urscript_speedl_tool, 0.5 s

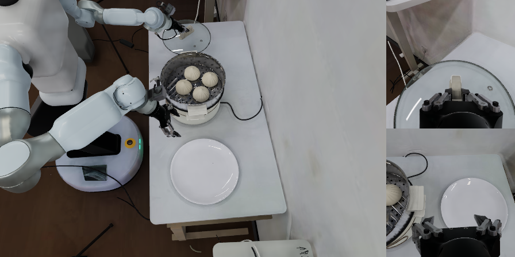R -55 919 473, 50 87 4, 8 0 -100, 90. L -37 1095 1187, 51 70 49, 69 1 -73, 21. Camera 1184, 0 89 45, 100 0 0

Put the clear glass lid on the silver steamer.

speedl(in_tool([0.000, 0.000, 0.000, 0.00, 0.00, 0.00]), a=5) # right
rq_move(0) # right
speedl(in_tool([0.012, 0.001, -0.012, 0.00, 0.00, 0.00]), a=5) # left
rq_move(255) # left
